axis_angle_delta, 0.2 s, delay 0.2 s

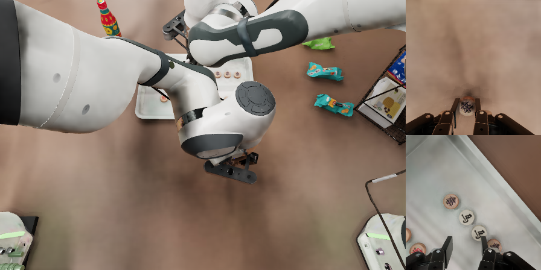R 532 9 52, 6 6 -100, 75 -66 1, 42. L 217 -95 27, 1 0 -100, 27 96 0, 24. Camera 0 0 700, 41 -2 -91, 0 -100 2

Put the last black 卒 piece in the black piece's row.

right position: -4.2 -8.1 2.3; rotation: -0.42 0.91 0.08 0.9; gripper: 4.1
left position: 3.4 7.8 2.2; rotation: -0.01 0.03 1.00 20.7; gripper: 0.0
